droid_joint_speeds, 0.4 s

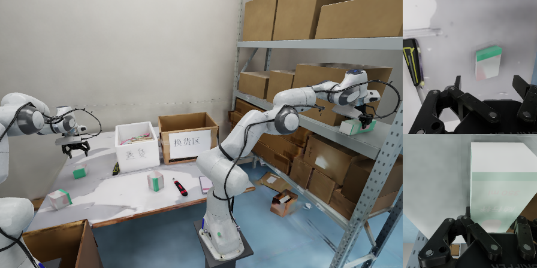R joints -71 47 -29 -45 24 118 -5, 78 -1255 400, 2 -50 -87, 100 4 1, 62. L joints -7 33 1 -91 -2 125 -3, 691 307 141, 1 -2 -100, 6 100 -2, 88. Camera -607 -98 808, 86 -29 -41, -32 -95 0

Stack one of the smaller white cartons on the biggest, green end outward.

[0.00, 0.00, 0.00, 0.00, 0.00, 0.00, 0.00, 0.32, 0.02, 0.02, 0.00, 0.03, 0.00, 0.01, 0.04, 0.00]
